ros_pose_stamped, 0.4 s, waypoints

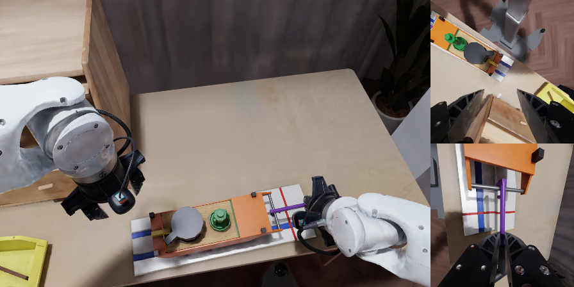R 351 -277 94, 49 5 -87, 87 7 49, 8. L 349 137 252, 0 0 -100, -57 82 0, 59. Camera 88 -12 817, 54 -8 -84, -14 -99 0
right_pose: {position: {x: 0.3514, y: -0.2766, z: 0.0935}, orientation: {x: 0.656, y: 0.711, z: 0.189, w: 0.168}}
right_gripper: {position: 0.0083}
left_pose: {position: {x: 0.3487, y: 0.1373, z: 0.2519}, orientation: {x: -0.298, y: 0.954, z: -0.002, w: 0.000}}
left_gripper: {position: 0.0594}

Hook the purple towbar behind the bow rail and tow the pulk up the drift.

right_pose: {position: {x: 0.3440, y: -0.3902, z: 0.0996}, orientation: {x: 0.661, y: 0.706, z: 0.185, w: 0.174}}
right_gripper: {position: 0.0000}
left_pose: {position: {x: 0.3487, y: 0.1375, z: 0.2520}, orientation: {x: -0.299, y: 0.954, z: -0.002, w: 0.001}}
left_gripper: {position: 0.0604}
